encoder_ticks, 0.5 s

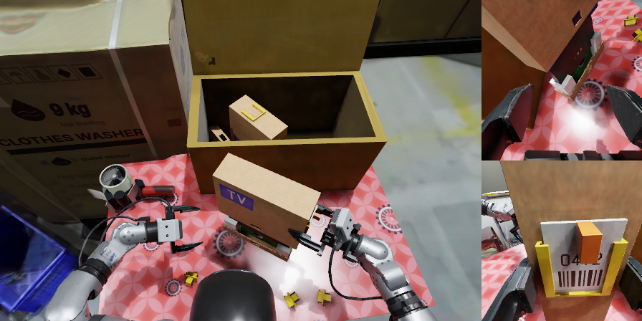R joints 2 -78 -5 -20 80 -2 43, 268 -133 254, 48 88 -2, 87 -48 -4, 72. L joints -62 93 -74 -3 -54 -31 -41, 280 116 173, 28 -88 -39, -91 -11 -40, 79. Camera 3 0 899, 55 1 -83, 0 -100 0
2067,1161,1990,1825,2955,2028,2543,72,1343,3105,1203,2014,1433,1701,1577,79

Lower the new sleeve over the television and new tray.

2059,1179,1999,1830,2937,2008,2546,31,1343,3105,1203,2014,1433,1701,1577,80
